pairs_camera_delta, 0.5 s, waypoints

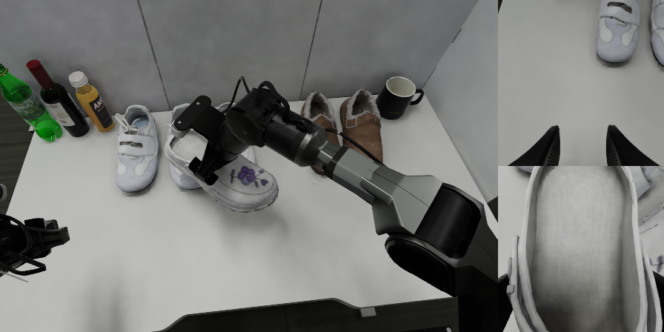R -73 -19 619, -38 24 89, 54 -73 42, 88. L -329 100 482, -12 -8 99, 98 -17 10, 32. Camera 712, 0 -54 -84

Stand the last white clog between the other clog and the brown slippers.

R: position x=+98 y=-113 z=+63 rotation rx=+1.2 ry=+12.6 rz=+32.7 grip=-41 | L: rotation rx=-0.1 ry=+0.0 rz=+0.0
